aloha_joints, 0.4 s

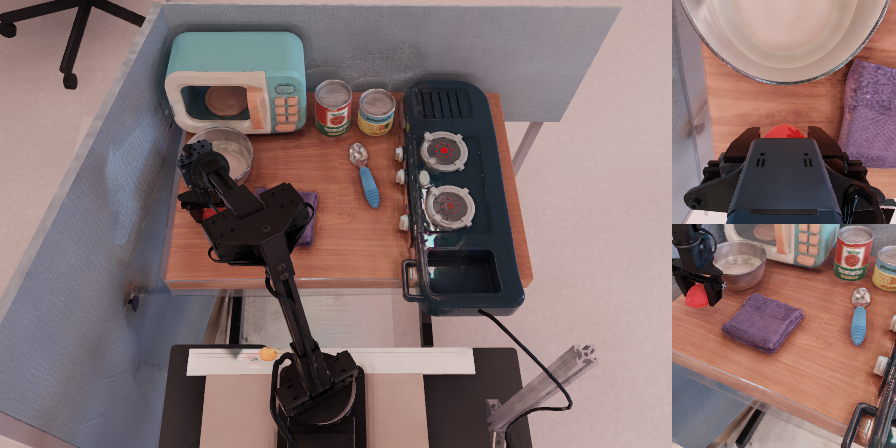R joints 30 20 14 1 55 25, 292 167 41, 0 0 -100, 5 -100 0, 40. Camera -199 -7 891, 49 -2 -87, -1 -100 2
[0.522, 0.357, 0.244, 0.017, 0.960, 0.439, 0.78]

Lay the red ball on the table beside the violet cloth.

[0.536, 0.391, 0.267, 0.019, 0.907, 0.433, 0.55]
